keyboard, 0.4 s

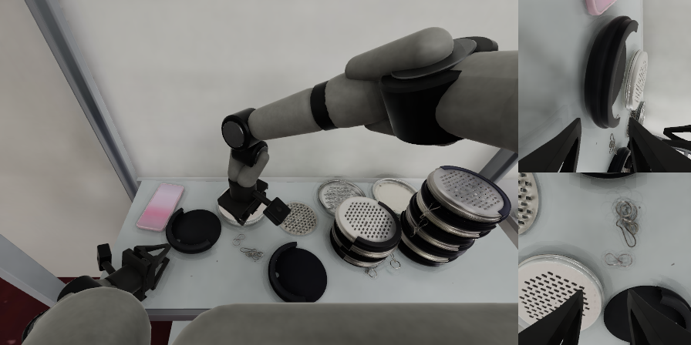R -21 513 362, 4 100 1, -59 3 -81, 36. L -210 573 291, 45 43 78, 21 -90 38, 39. Base. Camera 618, 2 71 71, 100 -2 0

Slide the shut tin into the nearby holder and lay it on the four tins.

R> f5 s2 i1 e42 j1 L> a1 r2 w4 q1
